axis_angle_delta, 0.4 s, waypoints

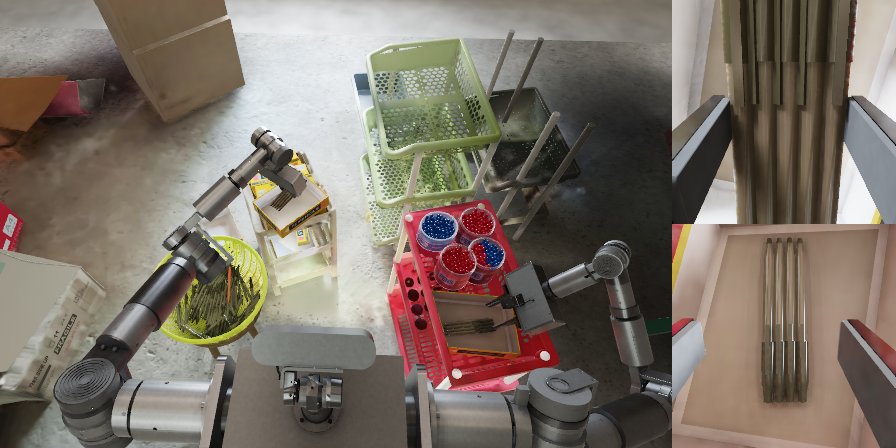R 292 -424 669, -8 53 -84, 99 14 -1, 52. L 682 154 656, 19 -11 -98, -54 -84 -1, 41. Camera -109 -34 1700, 54 3 -84, 4 -100 0

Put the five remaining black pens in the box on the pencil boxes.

right position: 0.2 -0.1 0.1; rotation: -0.17 -0.87 0.47 0.4
left position: -0.1 -0.3 -7.2; rotation: -0.08 0.62 0.78 0.1; gripper: 3.8
